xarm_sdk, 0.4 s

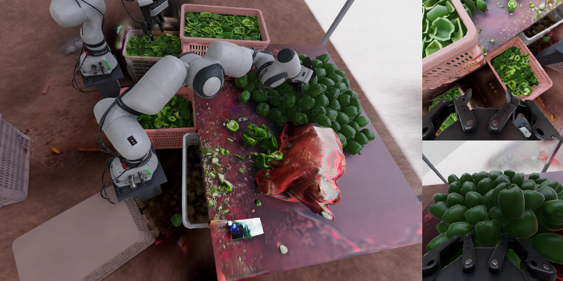R 926 -383 538, 65 -5 -76, -25 -95 -16, 60. L 322 190 621, 14 -21 -97, -82 -57 0, 89. Camera 68 -814 1302, 29 38 -88, 88 -46 9
right.set_servo_cartesian([926.1, -382.9, 538.4, -167.9, -39.4, -22.7])
right.set_gripper_position(573)
left.set_servo_cartesian([322.2, 189.7, 620.8, 179.8, -14.8, -55.2])
left.set_gripper_position(846)

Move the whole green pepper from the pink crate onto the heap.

right.set_servo_cartesian([925.8, -383.2, 532.0, -167.8, -39.4, -22.8])
right.set_gripper_position(195)
left.set_servo_cartesian([322.0, 189.8, 620.8, 179.8, -14.8, -55.2])
